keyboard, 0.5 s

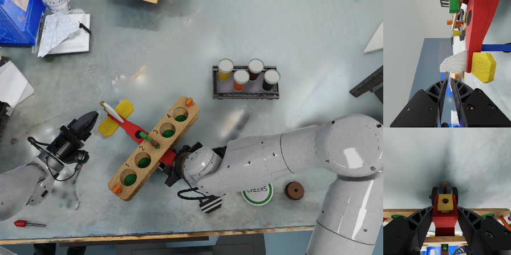R -60 926 234, -40 86 31, -61 0 -79, 40. L -292 868 356, 59 1 80, 0 100 -1, 16. Camera 1026, 0 94 34, 100 0 0

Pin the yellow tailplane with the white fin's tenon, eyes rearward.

R> x40 L> a4 s5 z44
